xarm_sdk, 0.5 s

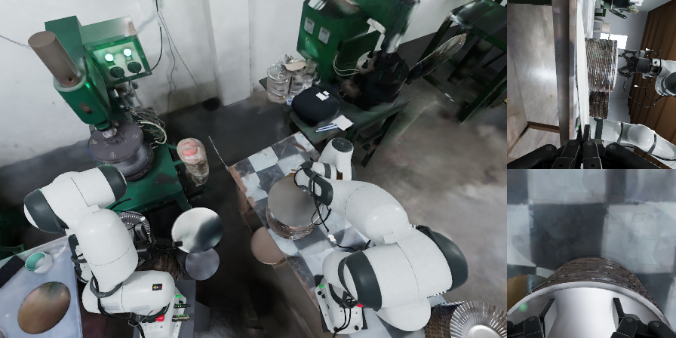R 373 -293 150, 1 7 -100, -91 -42 -4, 65. L 196 276 107, 13 -99 -10, 14 -8 99, 2. Camera -123 -8 1211, 51 -3 -86, -6 -100 0
right.set_servo_cartesian([372.5, -292.8, 149.6, -177.7, 3.4, -65.2])
right.set_gripper_position(618)
left.set_servo_cartesian([195.6, 275.5, 106.6, 95.8, 7.4, 8.1])
left.set_gripper_position(18)

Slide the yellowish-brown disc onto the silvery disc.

right.set_servo_cartesian([363.9, -294.8, 136.5, -178.2, 3.5, -64.9])
right.set_gripper_position(613)
left.set_servo_cartesian([173.3, 357.0, 107.7, 96.7, 9.4, 19.8])
left.set_gripper_position(0)
